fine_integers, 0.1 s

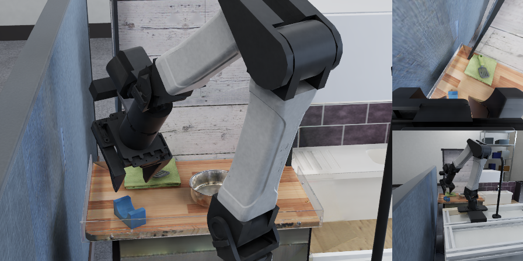R 251 157 65, 56 29 -77, 47 -88 0, 56. Camera -683 144 582, 91 -9 -41, -10 -99 0
25126,15732,6471,-27348,-6773,-9755,5586

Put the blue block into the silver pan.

23552,15154,6358,-27886,-6384,-9230,5556
